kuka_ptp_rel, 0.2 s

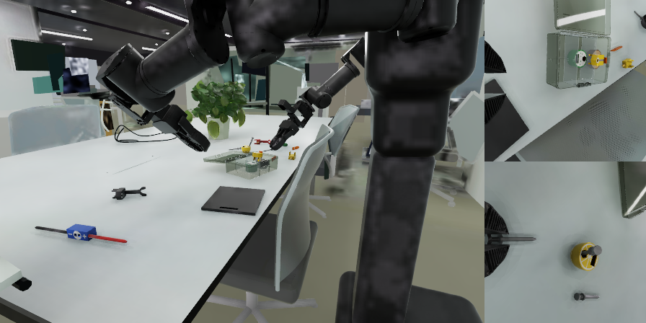R joints -87 -81 125 -96 -60 -3 25, 431 -352 16, 45 55 -70, 78 -63 0, 11. L joints -86 38 -107 -49 51 -19 -92, 476 202 131, -42 -59 -68, -89 43 18, 22. Camera 89 833 297, 38 -89 -28, -92 -39 -1

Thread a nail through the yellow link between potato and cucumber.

R: PTP_REL {A1 -3.42, A2 -3.53, A3 -1.35, A4 -4.65, A5 5.77, A6 3.67, A7 1.36}
R: GRIP(0.0)
L: PTP_REL {A1 -2.88, A2 -1.86, A3 -0.68, A4 2.70, A5 -4.79, A6 -3.12, A7 -0.40}
L: GRIP(22.3)
